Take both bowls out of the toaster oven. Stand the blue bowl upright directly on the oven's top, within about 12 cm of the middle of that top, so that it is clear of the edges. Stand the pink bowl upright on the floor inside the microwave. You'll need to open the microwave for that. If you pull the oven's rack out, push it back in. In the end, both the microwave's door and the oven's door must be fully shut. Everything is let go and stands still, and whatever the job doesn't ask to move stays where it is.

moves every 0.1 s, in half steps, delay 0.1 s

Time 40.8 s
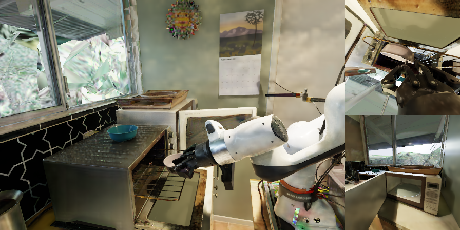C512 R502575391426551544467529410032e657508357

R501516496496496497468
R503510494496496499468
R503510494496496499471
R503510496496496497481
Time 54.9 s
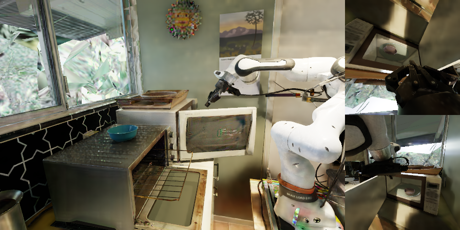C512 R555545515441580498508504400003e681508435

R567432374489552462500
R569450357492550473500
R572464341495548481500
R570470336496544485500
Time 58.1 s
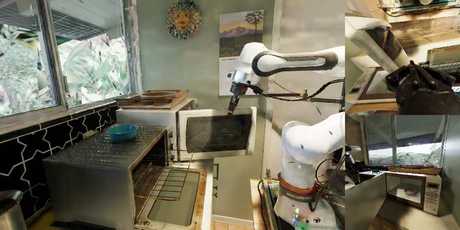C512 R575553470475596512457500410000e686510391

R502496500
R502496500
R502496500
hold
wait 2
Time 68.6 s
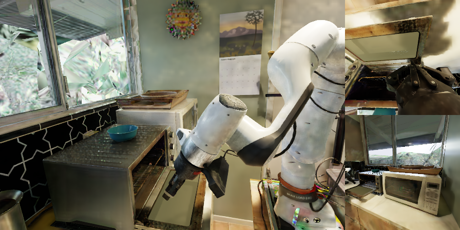C512 R500588368450584520463501407000e630483391

R680534498515500547500
R657548507515502549500
R606572520510502540500
R565590526506502529500
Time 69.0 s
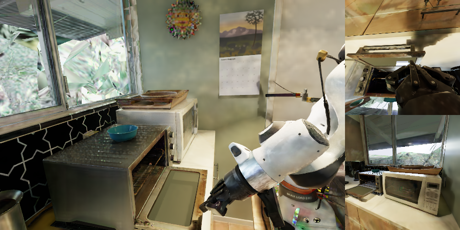C512 R525595362435572526465502407000e660493382

R528598530501502518500
R506602527497502508500
R485578522493502503500
R473554516494500501500
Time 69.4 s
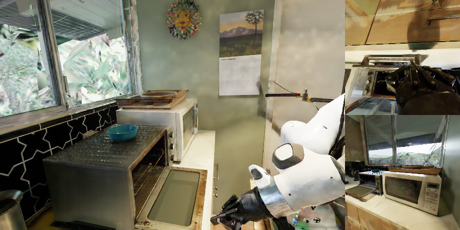C512 R531609364429563530464503407000e668505371

R464526511494500501500
R459510504494498501500
R458502500494498501500
R458498500494496501500
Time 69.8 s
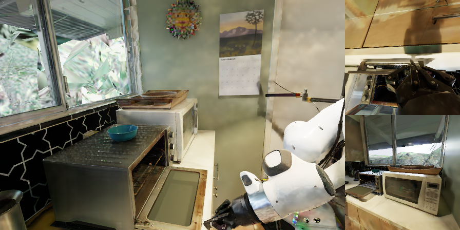C512 R526614368429564531462502408000e662508361

R470498498496494501500
R482498495498492502500
R495498493500492500500
R499498492500492500500
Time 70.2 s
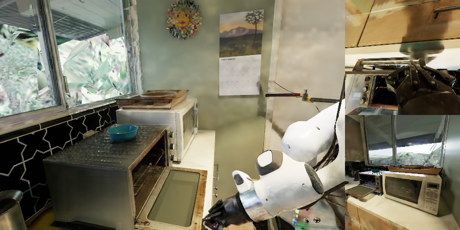C512 R522614369429564530461500408000e657508357

R499496492500494500500
R499496494498494502500
R499496494
hold
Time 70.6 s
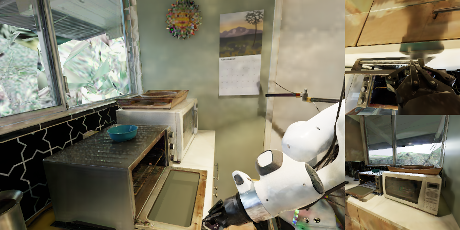C512 R521614367429564529463500407000e657508357

R501500504
R503502507
R503502507
R501502504
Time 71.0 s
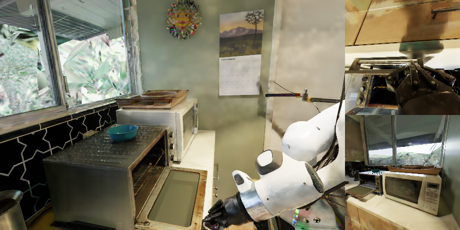C512 R521613367428564528464500407000e657509357

hold
hold
hold
hold
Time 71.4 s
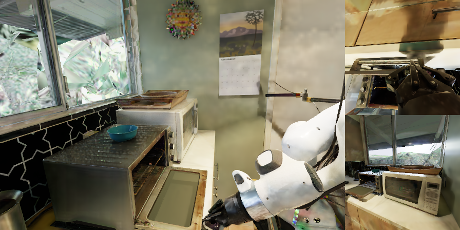C512 R521614368428564528464500407000e657509357

R502488500
R502478500
R502462500
R502448500
R500430500
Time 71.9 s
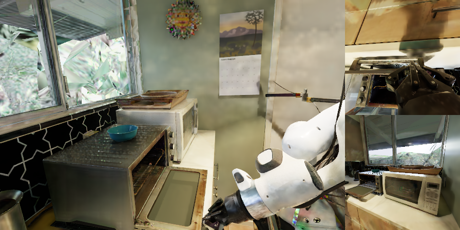C512 R521612368428563527465499406000e658508358

R498420502
R490404503499502494500
R481394505497502490500
R470390510496504485500
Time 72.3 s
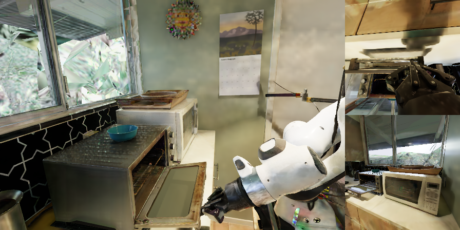C512 R520600368426562527465499406000e663504366

R460390510496504483500
R448396511495504479500
R439402513493502477500
R427410514492502473500
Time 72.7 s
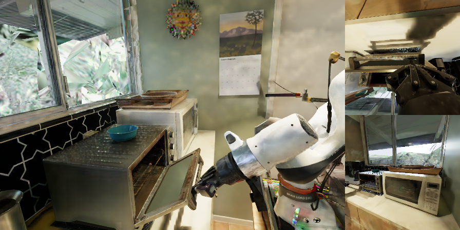C512 R514582369429565526465499406000e663497378

R419418514490502468500
R407432517489502464500
R396442519489502464500
R398460520489502466500
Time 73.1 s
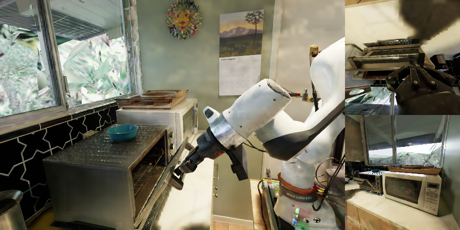C512 R504568372435572524464499407000e654489386

R402476518490502468500
R410492519492502473500
R418500518493502477500
R431506516497502481500
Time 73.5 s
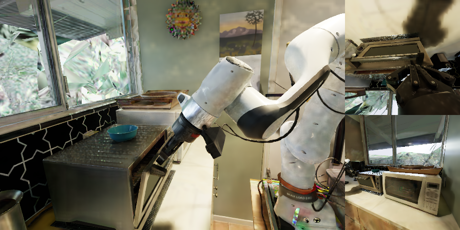C512 R491561375442579521464498407000e639483392

R443510518498502484500
R451514517500502486500
R457516520502502488500
R469516518504502488500
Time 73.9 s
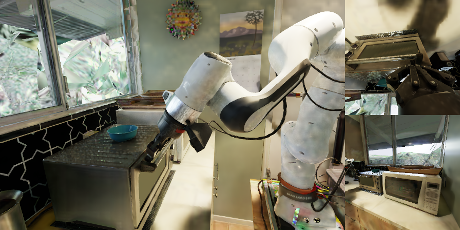C512 R483560375445582518465497407000e630481395

R481516517505502491500
R488516516505502491500
R488514516505502493500
R488514516503502492500
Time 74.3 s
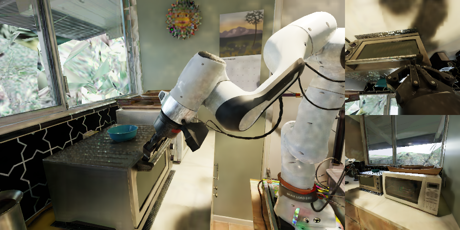C512 R481560375446582518465497406000e627481395

R488514516503502492500
R488514514503502494500
R488512514503502494500
R488512514503502494500
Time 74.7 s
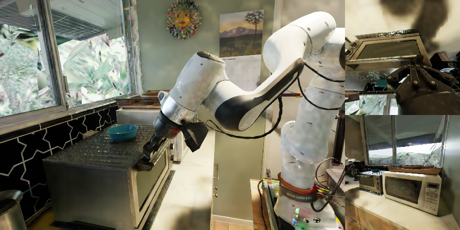C512 R481561376447583519465498406000e627481396

R488510514
R488510514
R488510514
R488510514
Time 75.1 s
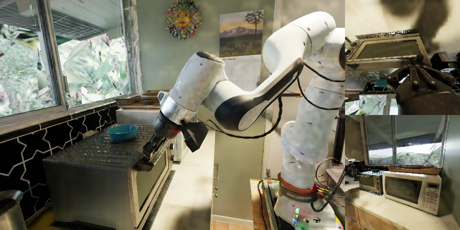C512 R481561376447583519465499406000e627481396

R503494510
R517476507
R532464503501502496514
R546452501
R555454500501502496519
R559462498503502494510
